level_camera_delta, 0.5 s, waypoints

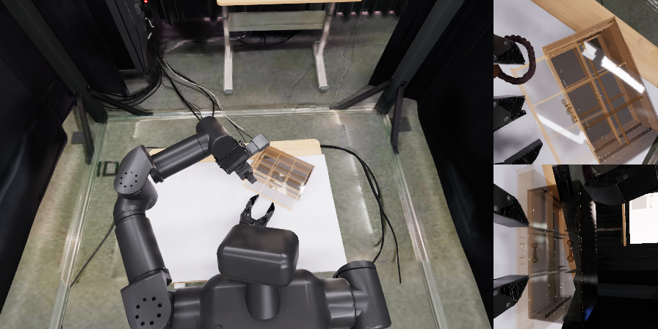R 70 1137 428, 46 21 86, 88 1 -47, 32. L 7 1044 493, 24 96 16, 58 -1 -82, 7. Camera 1206, 0 89 46, 100 0 0

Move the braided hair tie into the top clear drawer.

R534498553500501500468 L500498501501500500493
